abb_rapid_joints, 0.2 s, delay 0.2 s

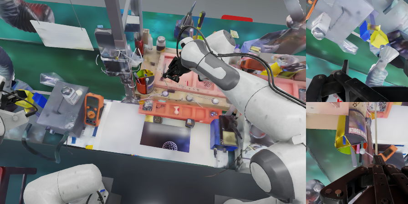R joints 31 12 -2 -110 46 130 -93, 530 60 283, -4 61 -79, -100 -5 1, 2. L joints 25 -64 16 -154 15 118 -3, 244 600 424, 38 26 -89, -57 82 0, 87. Camera -12 38 1136, 42 6 -90, 15 -99 0
T_ROB_R: MoveAbsJ [30.6,11.7,-2.2,-109.7,46.2,129.7,-93.2], vmax, fine, tool0;
T_ROB_R: g_MoveTo 2.2;
T_ROB_L: MoveAbsJ [25.4,-64.2,16.3,-153.6,14.7,117.9,-3.1], vmax, fine, tool0;
T_ROB_L: g_MoveTo 87.1;

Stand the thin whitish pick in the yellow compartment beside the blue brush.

T_ROB_R: MoveAbsJ [22.6,23.9,0.9,-93.9,61.8,117.9,-107.6], vmax, fine, tool0;
T_ROB_R: g_MoveTo 0.0;
T_ROB_L: g_MoveTo 87.2;
